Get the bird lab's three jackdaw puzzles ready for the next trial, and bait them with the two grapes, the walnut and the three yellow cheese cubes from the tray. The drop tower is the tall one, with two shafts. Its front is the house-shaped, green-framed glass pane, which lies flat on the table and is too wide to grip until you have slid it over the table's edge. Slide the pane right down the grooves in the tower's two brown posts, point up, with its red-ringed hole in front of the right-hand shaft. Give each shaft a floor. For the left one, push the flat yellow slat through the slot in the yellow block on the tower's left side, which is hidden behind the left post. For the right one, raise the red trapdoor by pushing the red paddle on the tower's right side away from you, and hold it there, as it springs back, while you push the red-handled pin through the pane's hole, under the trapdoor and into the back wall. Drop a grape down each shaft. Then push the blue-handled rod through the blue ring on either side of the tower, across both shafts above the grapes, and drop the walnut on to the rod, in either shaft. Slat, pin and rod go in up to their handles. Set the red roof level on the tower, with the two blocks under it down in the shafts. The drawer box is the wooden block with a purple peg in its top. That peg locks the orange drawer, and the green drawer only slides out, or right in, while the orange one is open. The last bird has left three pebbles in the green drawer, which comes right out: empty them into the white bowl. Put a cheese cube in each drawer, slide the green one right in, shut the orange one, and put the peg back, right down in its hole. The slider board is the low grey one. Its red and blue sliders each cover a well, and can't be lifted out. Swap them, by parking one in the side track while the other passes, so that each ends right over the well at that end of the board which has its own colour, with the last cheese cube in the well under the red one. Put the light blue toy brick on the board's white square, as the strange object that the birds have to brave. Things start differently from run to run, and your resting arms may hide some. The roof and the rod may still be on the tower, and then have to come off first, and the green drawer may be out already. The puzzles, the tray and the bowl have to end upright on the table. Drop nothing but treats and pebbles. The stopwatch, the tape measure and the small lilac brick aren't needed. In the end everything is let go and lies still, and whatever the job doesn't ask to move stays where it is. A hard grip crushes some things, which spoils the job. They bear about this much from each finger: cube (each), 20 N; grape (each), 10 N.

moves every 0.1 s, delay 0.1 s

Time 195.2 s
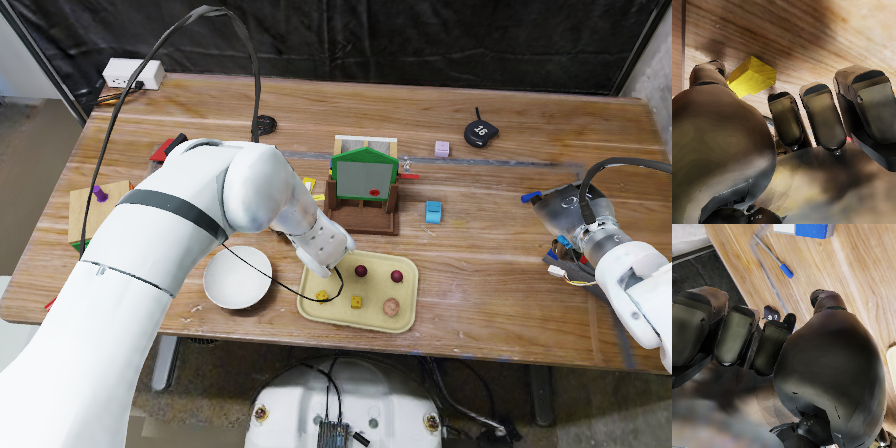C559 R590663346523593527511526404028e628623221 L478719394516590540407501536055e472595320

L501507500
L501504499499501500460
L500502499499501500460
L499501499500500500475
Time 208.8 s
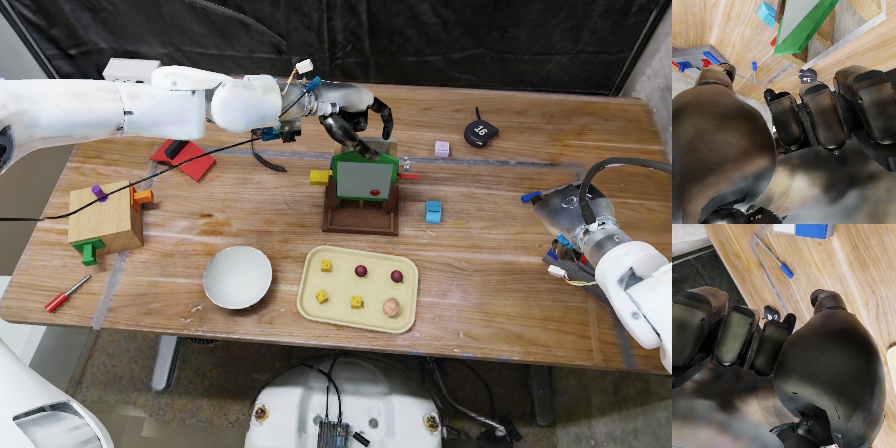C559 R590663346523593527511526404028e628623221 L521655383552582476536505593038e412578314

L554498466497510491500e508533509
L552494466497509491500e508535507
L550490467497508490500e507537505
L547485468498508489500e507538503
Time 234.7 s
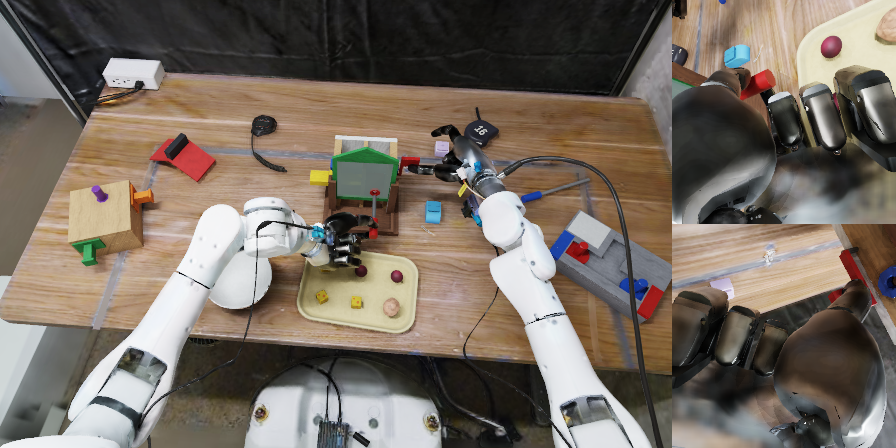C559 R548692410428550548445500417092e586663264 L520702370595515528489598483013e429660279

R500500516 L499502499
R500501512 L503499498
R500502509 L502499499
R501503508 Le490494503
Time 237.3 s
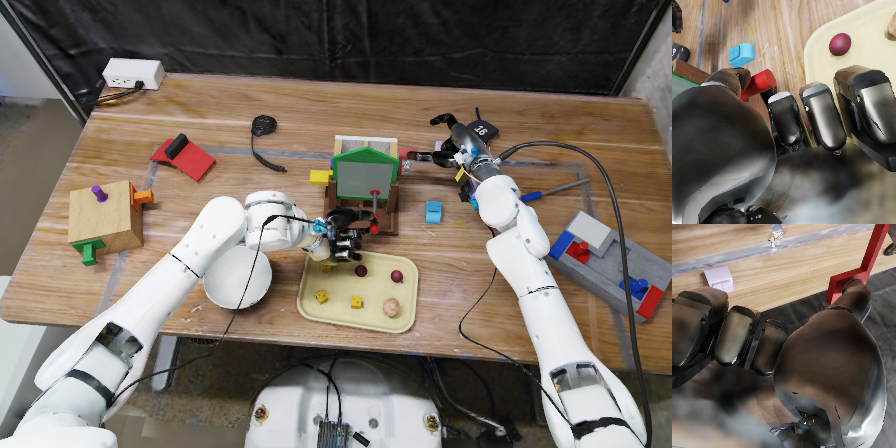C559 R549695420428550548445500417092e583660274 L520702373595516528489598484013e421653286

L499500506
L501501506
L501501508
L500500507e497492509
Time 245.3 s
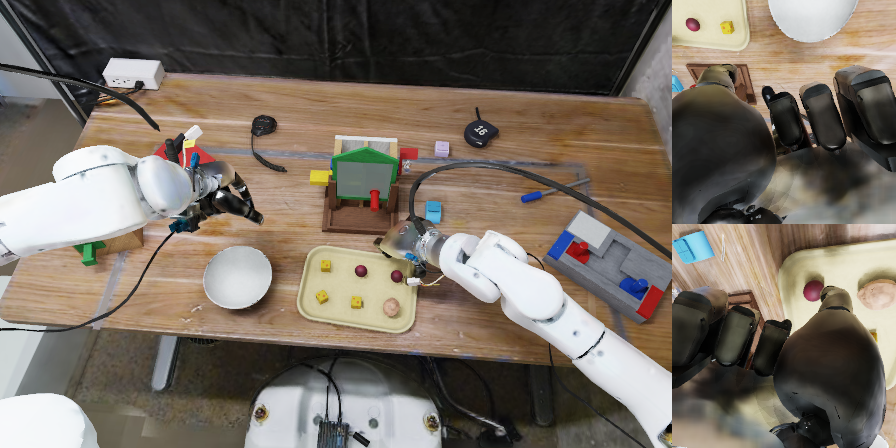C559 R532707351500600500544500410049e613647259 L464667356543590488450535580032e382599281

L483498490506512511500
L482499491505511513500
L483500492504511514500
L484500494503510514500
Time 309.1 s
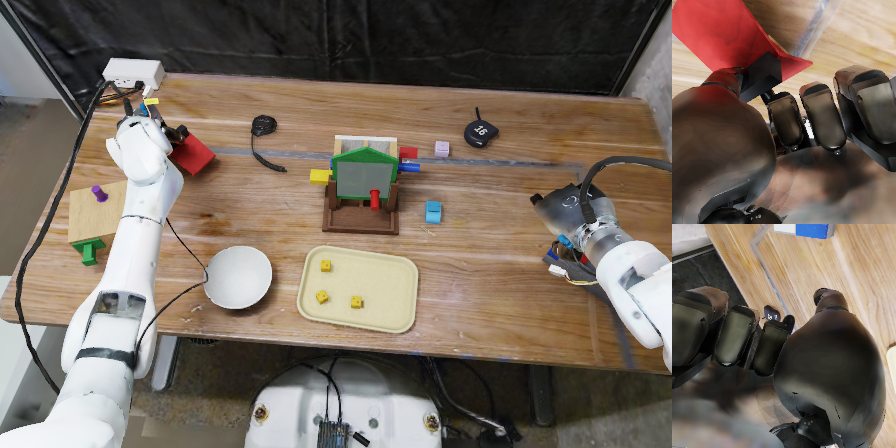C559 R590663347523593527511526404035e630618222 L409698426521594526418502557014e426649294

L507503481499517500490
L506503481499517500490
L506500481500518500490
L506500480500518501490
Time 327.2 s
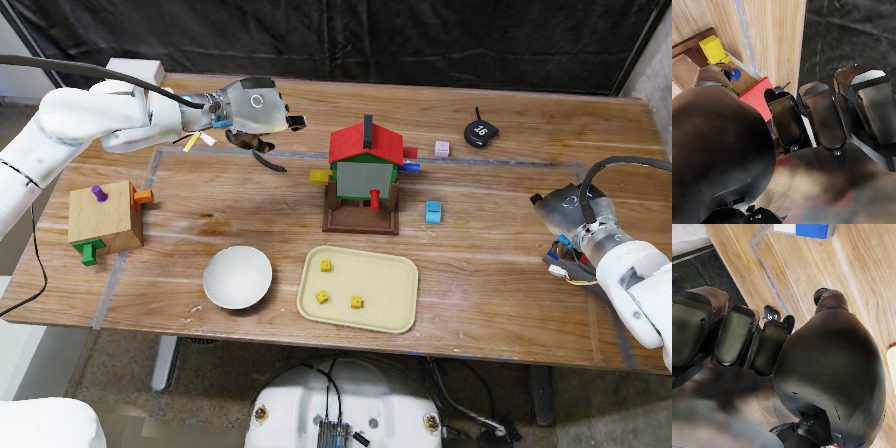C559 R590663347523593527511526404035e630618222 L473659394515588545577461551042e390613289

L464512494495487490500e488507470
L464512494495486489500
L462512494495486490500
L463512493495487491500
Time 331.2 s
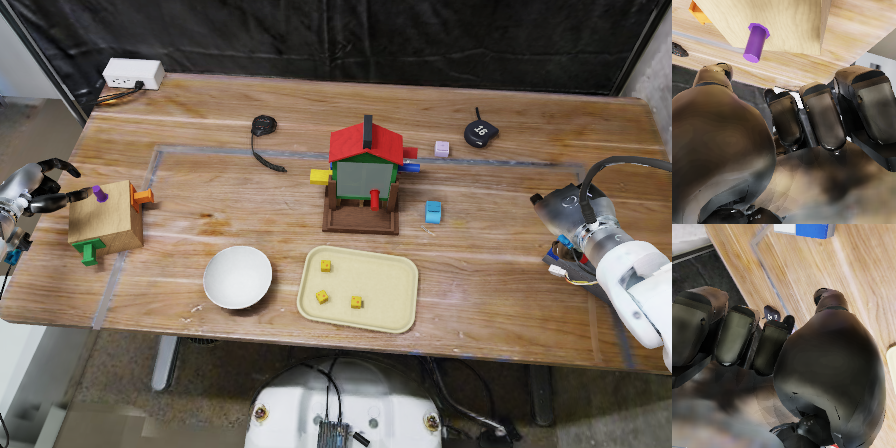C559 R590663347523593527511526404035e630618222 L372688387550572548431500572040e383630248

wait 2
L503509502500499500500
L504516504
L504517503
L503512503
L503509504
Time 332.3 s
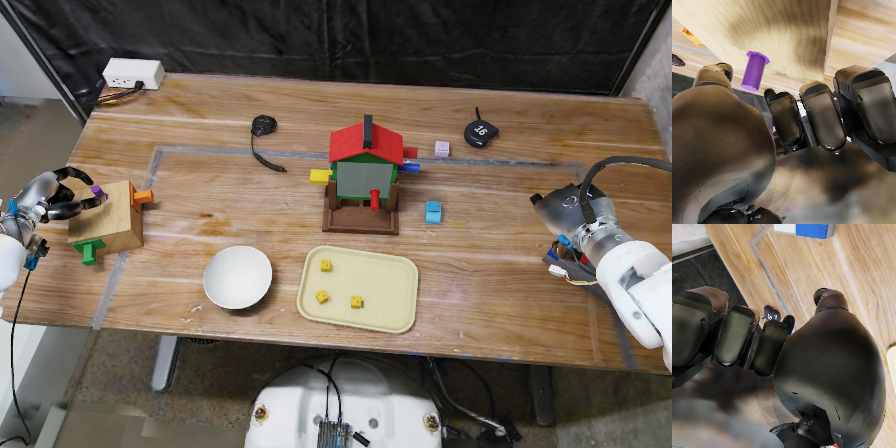C559 R590663347523593527511526404035e630618222 L374696388549572548430500571040e385635250

L501504502
L501505503
L501504502
L500501501500500500461
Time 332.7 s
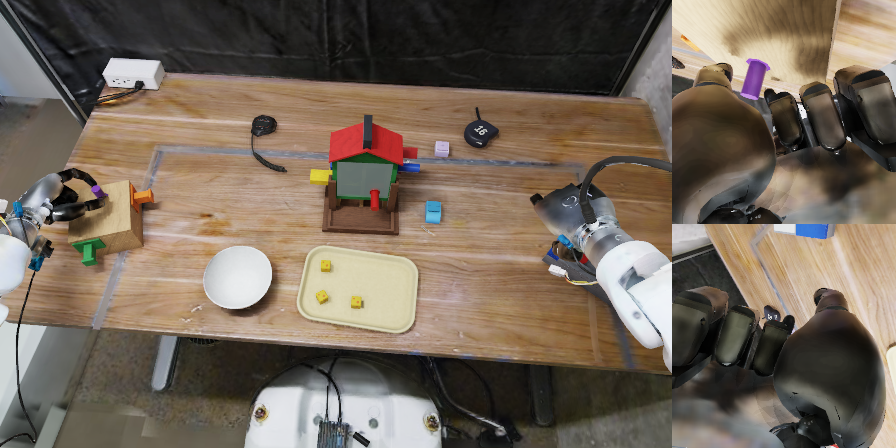C559 R590663347523593527511526404035e630618222 L375699389549572548430500572040e386636251

L499499501500500500461
L499499500500500500489
L500500500500500500489
L500500500500500500489
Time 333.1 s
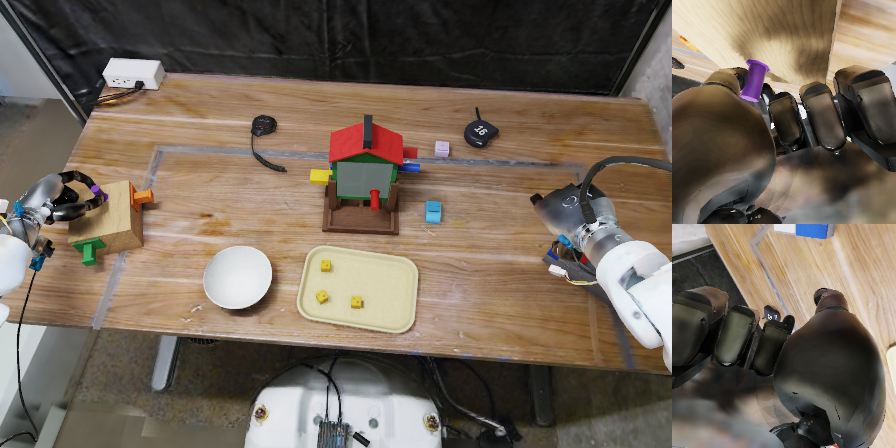C559 R590663347523593527511526404035e630618222 L375699389549572548430500571014e386636252

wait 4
L500496500
L500492500
L500484500
L500479500
L500476500
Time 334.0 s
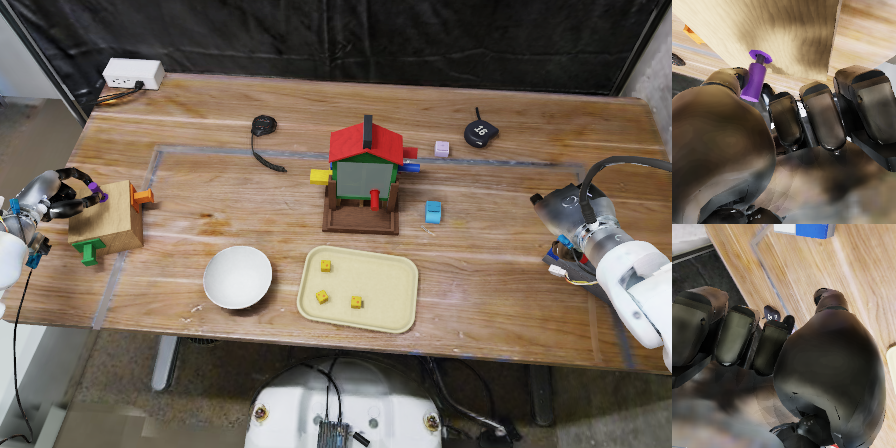C559 R590663347523593527511526404035e630618222 L375695389550572548430500571014e385634251

L500476500
L500485500
L500495500
hold
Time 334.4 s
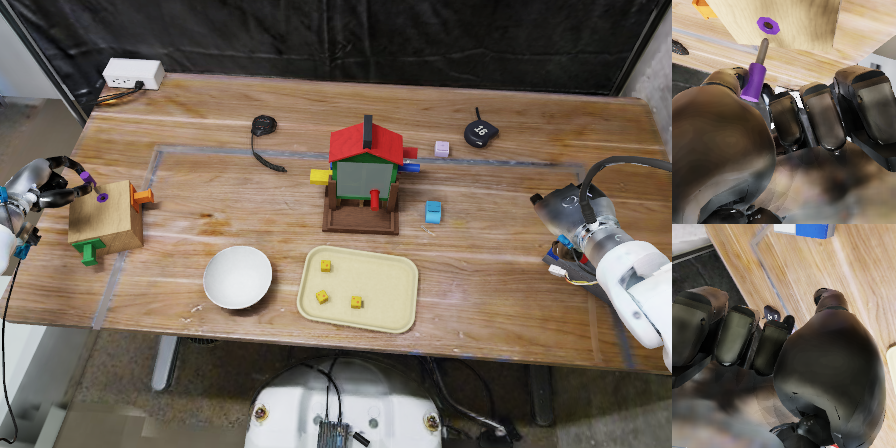C559 R590663347523593527511526404035e630618222 L375687390549572549430500571014e383630249

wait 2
L506499504497503506490
L510498508494506513490
L515492512494509516490
L516491513494509516490
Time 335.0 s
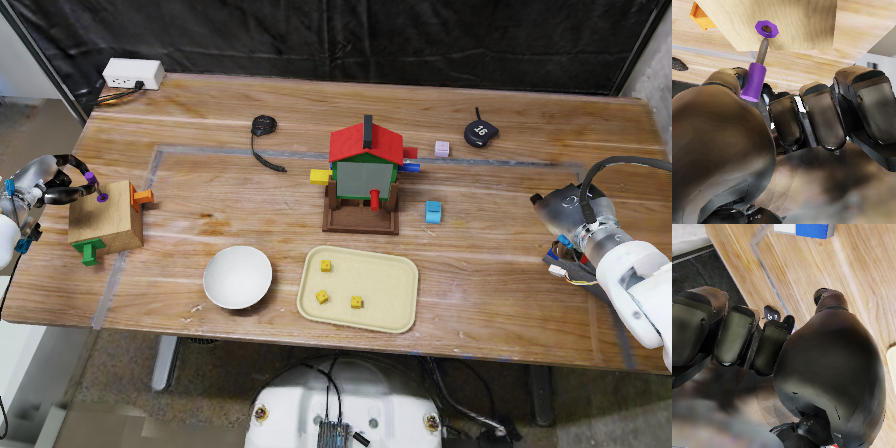C559 R590663347523593527511526404035e630618222 L377688391543580542434496575014e382628251

L515494512494509516490
L516494512494509515490e501498514
L515495513494508515490e503503515
L516493515495508514490
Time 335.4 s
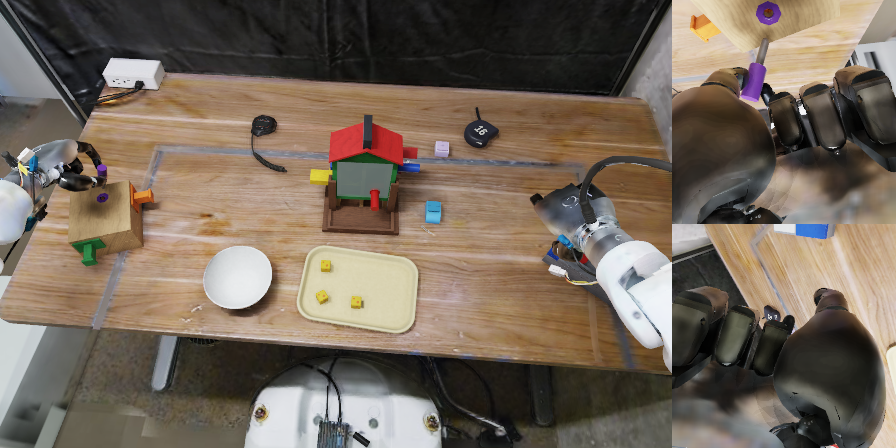C559 R590663347523593527511526404035e630618222 L382687394526592530446488583014e381623257

L517494515494509515490
L516496514494508516490
L516499514495508515490e507508520
L517502513494509515490e509511521
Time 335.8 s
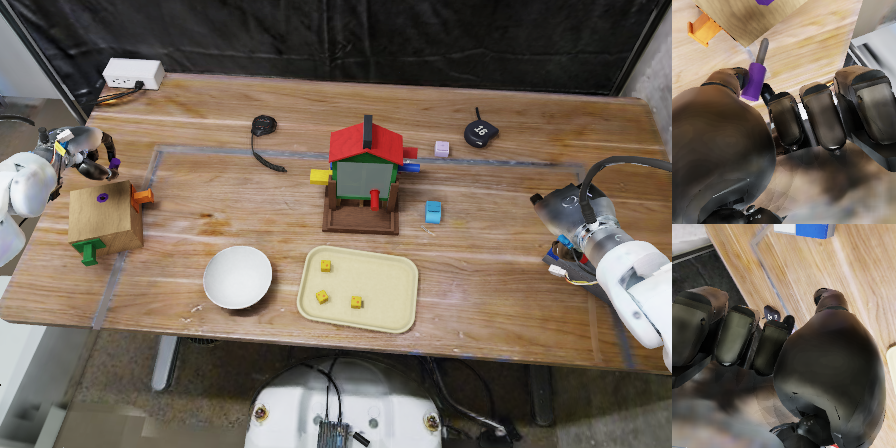C559 R590663347523593527511526404035e630618222 L387687399503598518461484591014e383623265

L519506514494509513490
L517506515495508514490
L516509514494508515490
L517512513493509515490
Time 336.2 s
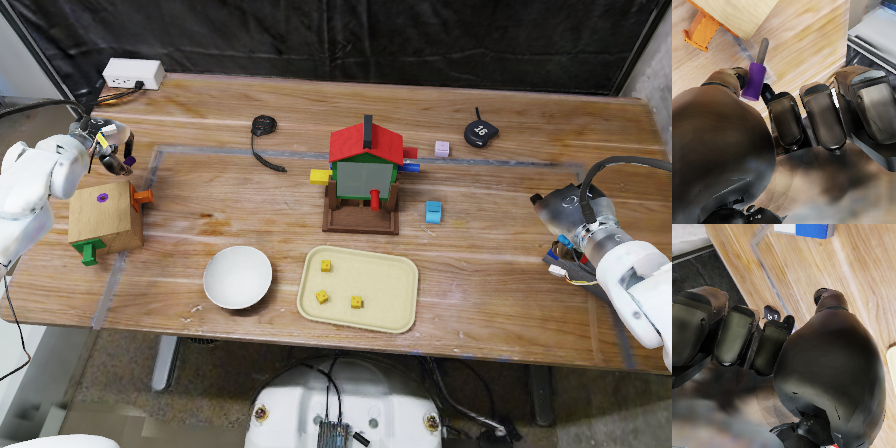C559 R590663347523593527511526404035e630618222 L392690402485598512474485595014e386626272

L517515513494509514490
L516517513494508514490
L516519512493508515490
L516520513493508515490
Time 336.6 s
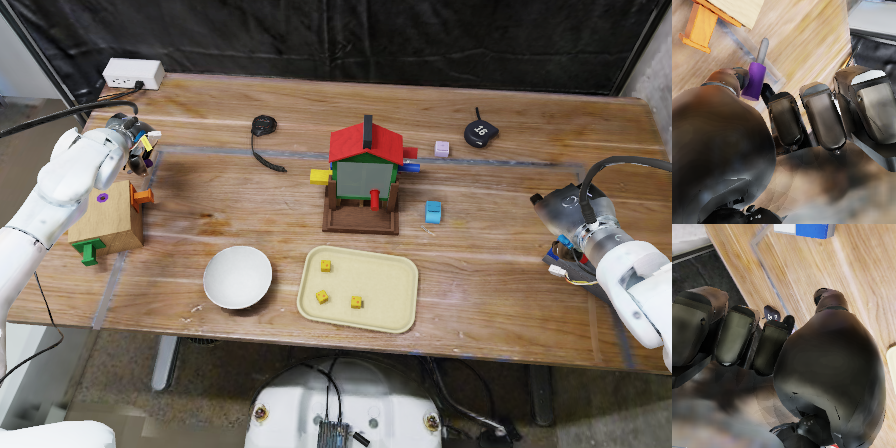C559 R590663347523593527511526404035e630618222 L398698407462592506490490599014e393629283

L516520513493508515490
L516521512493508515490
L514524510494508513490
L511524508496506510490
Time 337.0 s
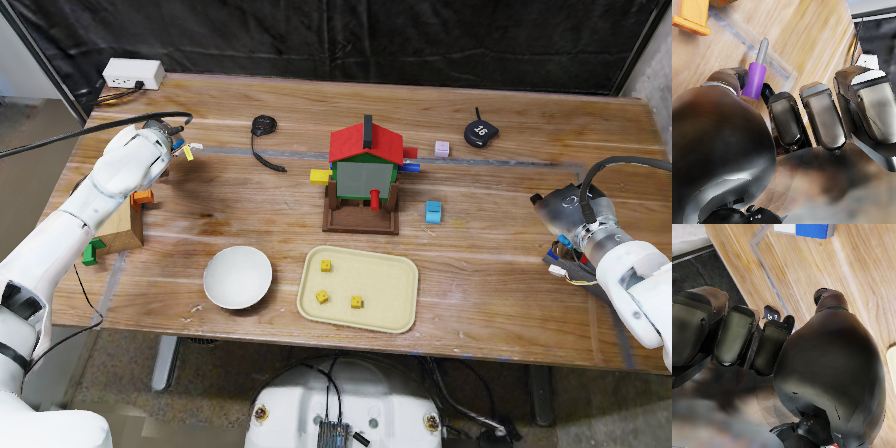C559 R590663347523593527511526404035e630618222 L403706411445583504501496600014e401632291

L506520505497504507490
L504516503498502503490
L501514502
L499512501
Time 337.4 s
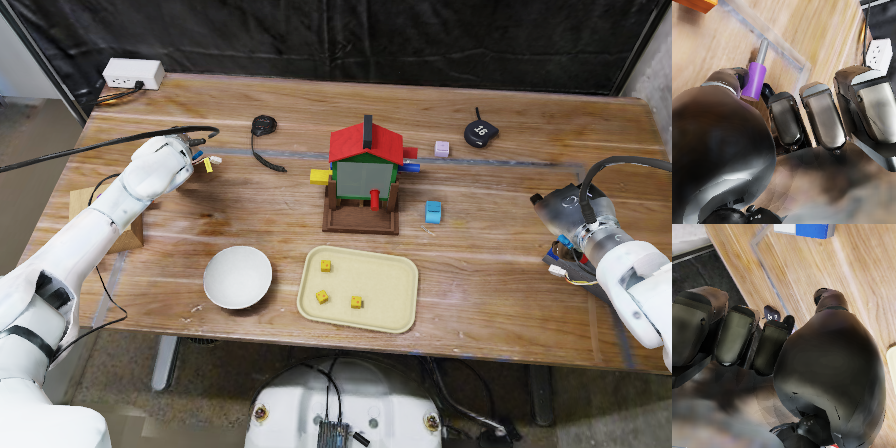C559 R590663347523593527511526404035e630618222 L405714412438579504506500600014e406634296

L500510501
L500508501
L501508500
L500506500
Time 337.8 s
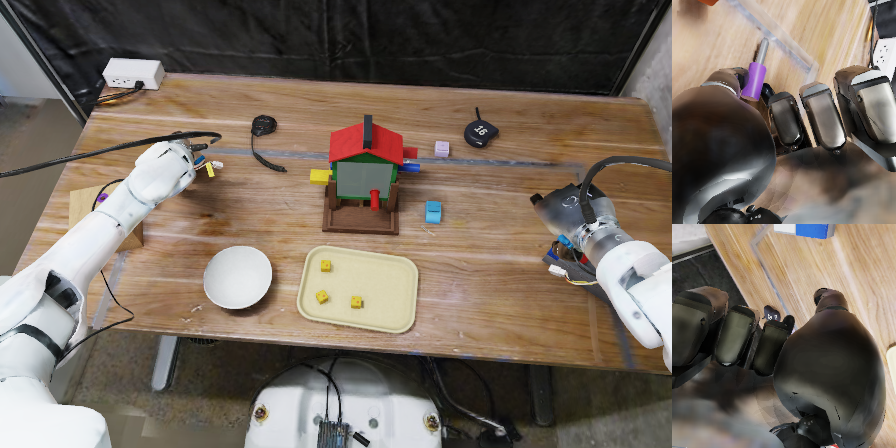C559 R590663347523593527511526404035e630618222 L405718412438579503506500600014e408635296

L500506500
L500507500
L501506500
L501504500
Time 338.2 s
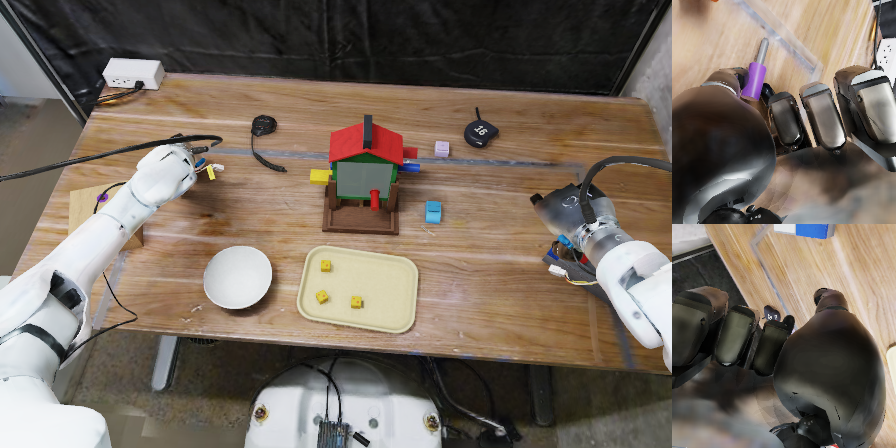C559 R590663347523593527511526404035e630618222 L405720413438579504506500600014e409635297

L501503500
L501503499
L501503499
L501503499
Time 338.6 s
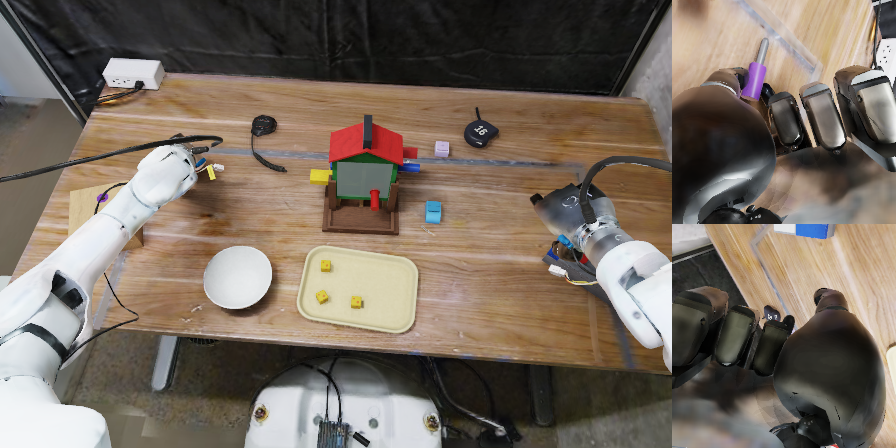C559 R590663347523593527511526404035e630618222 L405720413438579504506500600014e409636297

L501502499
L501502499
L501502499
L501502499
L501502499500500500525
L501502499500500500525
L501502499500500500517
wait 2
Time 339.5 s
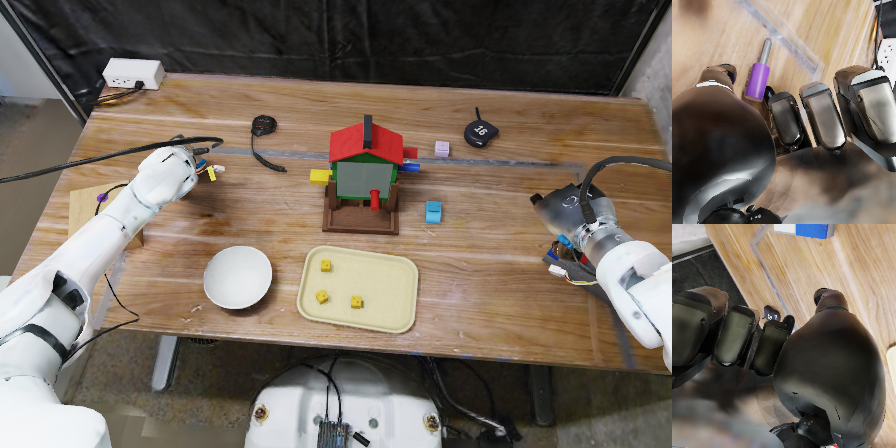C559 R590663347523593527511526404035e630618222 L405720413438578504506500600034e409636297

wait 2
L505488500
L509475500
L506463496501497498500
L500458490502493497500
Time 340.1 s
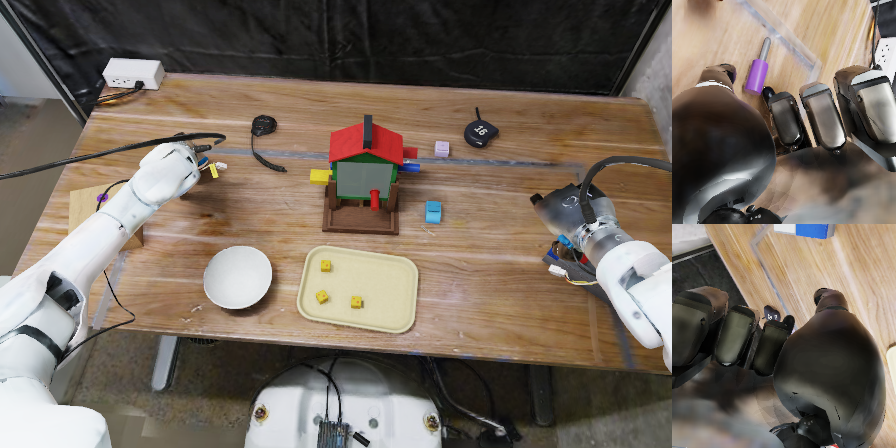C559 R590663347523593527511526404035e630618222 L407716411438579502505501600034e407635295

L490460481502489495500
L485464474502486493500
L480466472502484494506
L481467473502484494506
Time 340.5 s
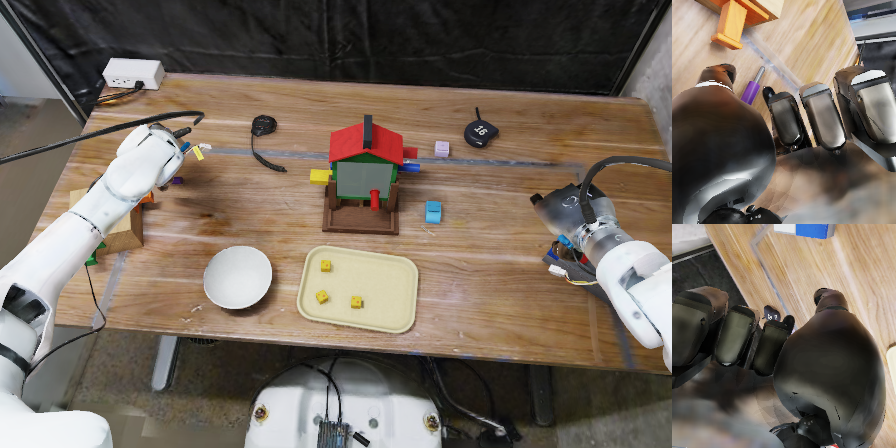C559 R590663347523593527511526404035e630618222 L403702402445583492488501599035e399632289

L488482483502491496500
L492496494502497499500
L497505497
L497504498501499499500
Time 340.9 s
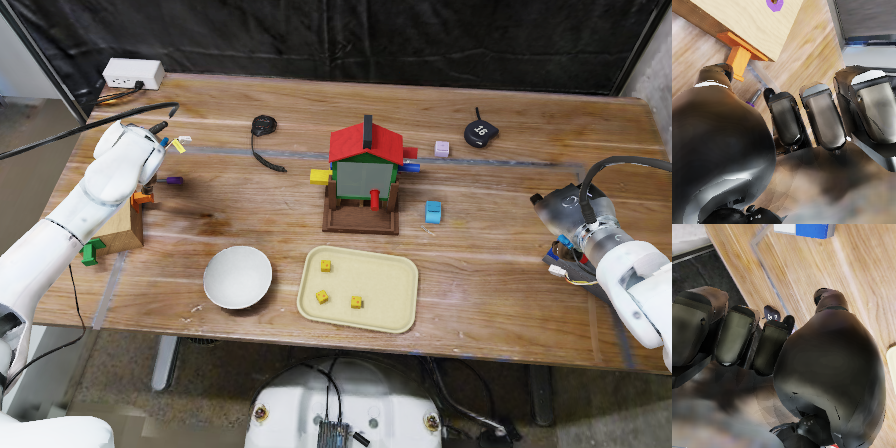C559 R590663347523593527511526404035e630618222 L398697396450586487477501597039e395631285

L495503498
L494503498501498500500
L495502499
L497500500
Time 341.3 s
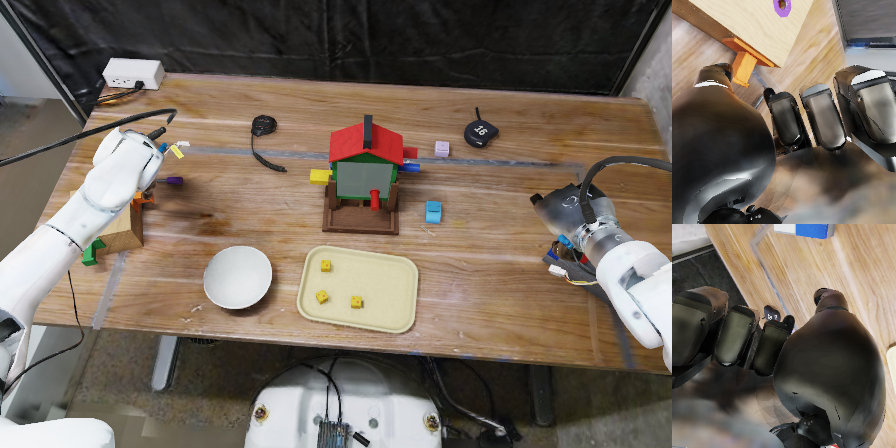C559 R590663347523593527511526404035e630618222 L397699395451586487475501597039e394631283

L499499501
L499498501
L499497502
L499497502
L499497502
L499497502
L499498501
L500498501
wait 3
L498508500
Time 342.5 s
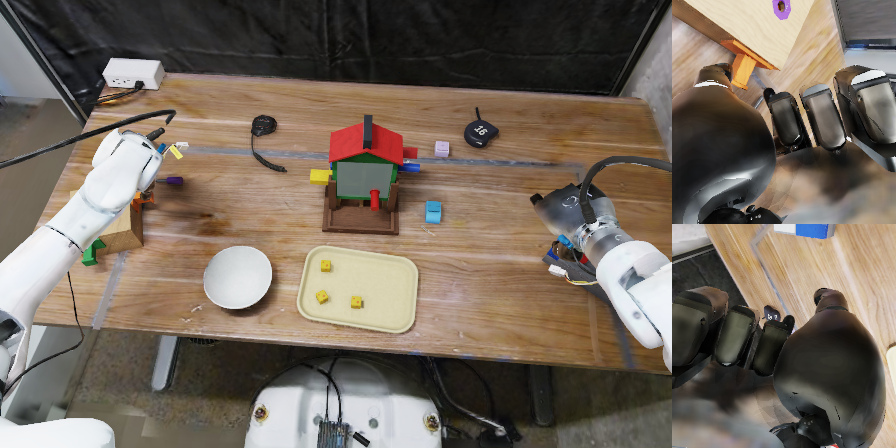C559 R590663347523593527511526404035e630618222 L396700395451586487475500597039e394632283

L496515500
L496518497
L498518496
L498515497
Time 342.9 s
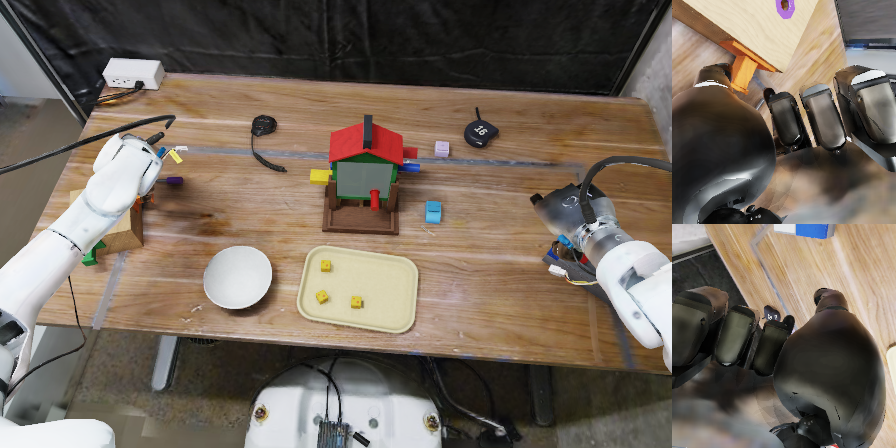C559 R590663347523593527511526404035e630618222 L395703395451586488475499597039e395633283

L498513497
L498511497
L499511498
L499511498
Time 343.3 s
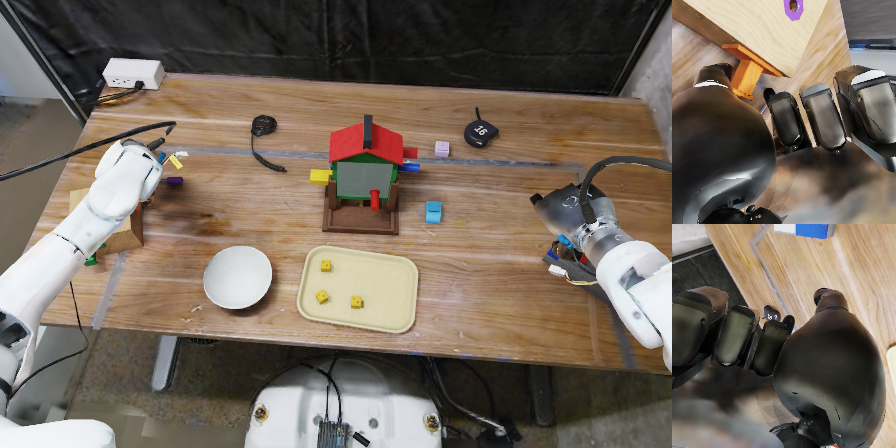C559 R590663347523593527511526404035e630618222 L394707395451586488475499597039e396634283

L499511497
L499508497
L500506497499500500474
L500504498499500500474
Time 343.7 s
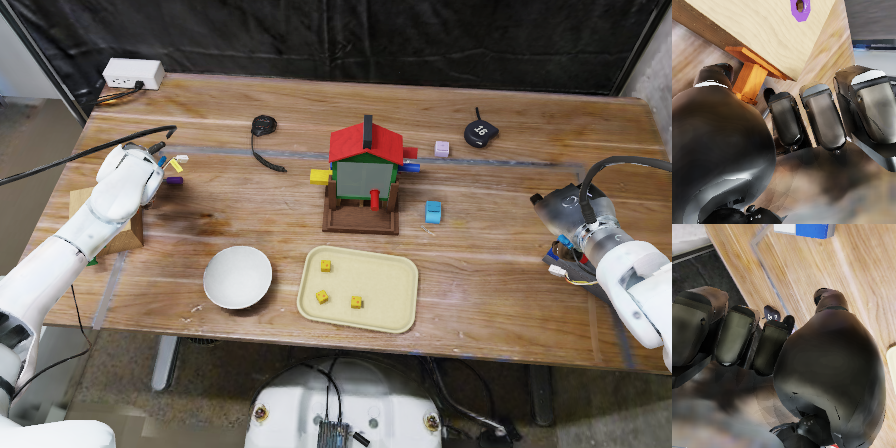C559 R590663347523593527511526404035e630618222 L394709395451586488475499597032e396634283

L501504498499500500492
L501503499
L500503499
L500503499
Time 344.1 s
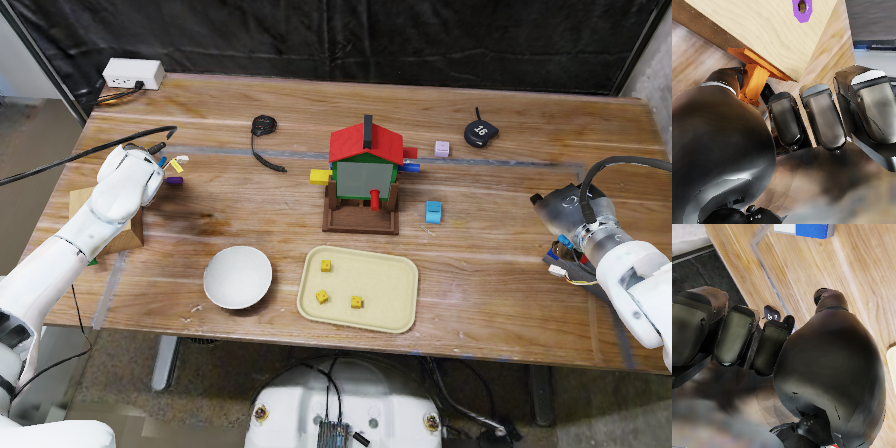C559 R590663347523593527511526404035e630618222 L394709395451586487475500597015e396635283

L501503499
L501503499
L500503499
L500503499
L501503499
L501503499
L500503499
L500503499
L501503499
L505502499
L509502500
L516502502
L520502503
L521502503
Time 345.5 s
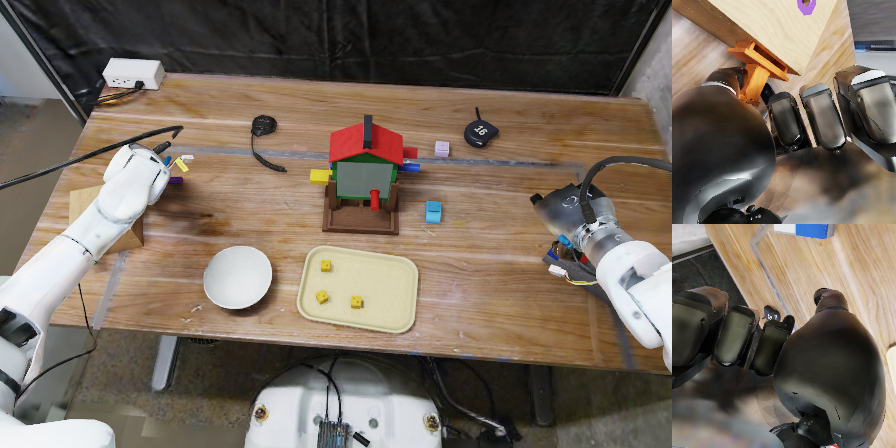C559 R590663347523593527511526404035e630618222 L397709395450586487474500597015e398635284

L517502503
L515502502
L509502501
L507502500
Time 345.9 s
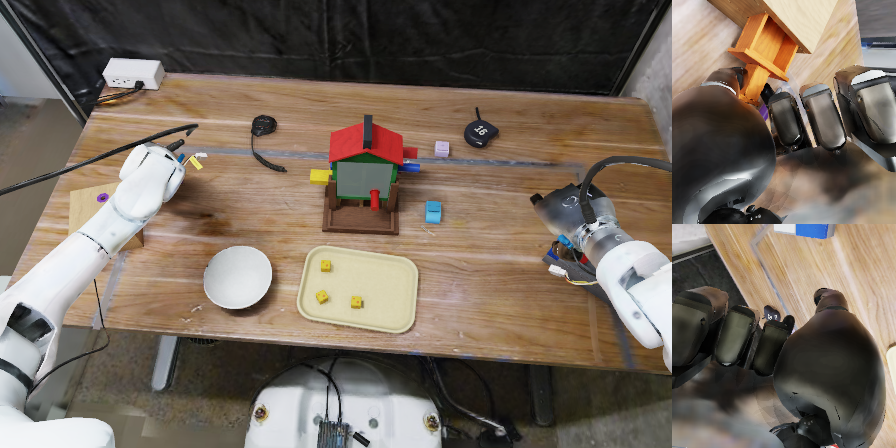C559 R590663347523593527511526404035e630618222 L402709397451586487475500597015e400637286

L508501501
L509502501
L509502501
L508502501
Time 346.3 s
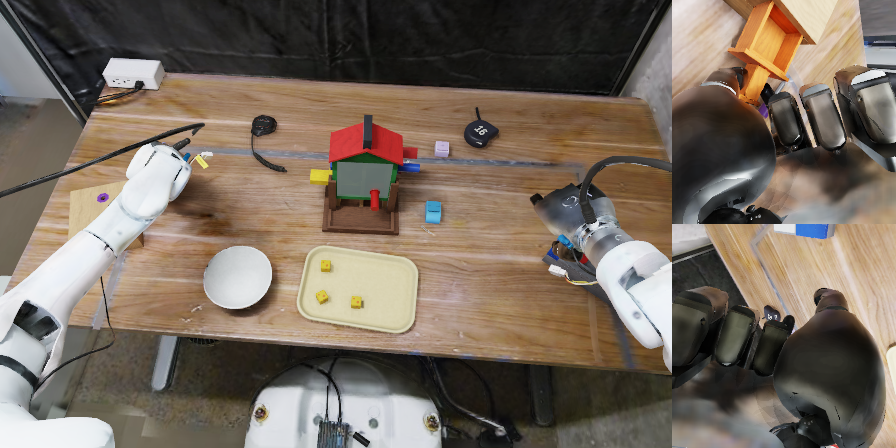C559 R590663347523593527511526404035e630618222 L405709397451586487475500597015e401637287

L506502500
L503501500
L501501499
L501502499
